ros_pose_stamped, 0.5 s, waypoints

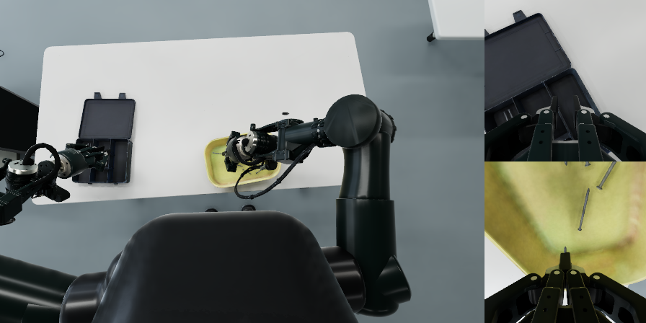R 304 -9 69, 10 37 -92, -98 19 -3, 2. L 341 380 102, 41 -26 -88, -54 -84 -1, 21. Camera 135 -49 935, 16 -1 -99, -8 -100 0
right_pose: {position: {x: 0.3041, y: -0.0086, z: 0.0694}, orientation: {x: -0.625, y: 0.756, z: 0.112, w: 0.159}}
right_gripper: {position: 0.0016}
left_pose: {position: {x: 0.3407, y: 0.3796, z: 0.1019}, orientation: {x: 0.929, y: -0.274, z: 0.240, w: 0.067}}
left_gripper: {position: 0.0211}

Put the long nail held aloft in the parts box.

right_pose: {position: {x: 0.3229, y: 0.0398, z: 0.1022}, orientation: {x: -0.656, y: 0.699, z: 0.159, w: 0.237}}
right_gripper: {position: 0.0000}
left_pose: {position: {x: 0.3370, y: 0.2600, z: 0.1373}, orientation: {x: 0.836, y: -0.509, z: 0.199, w: 0.055}}
left_gripper: {position: 0.0217}
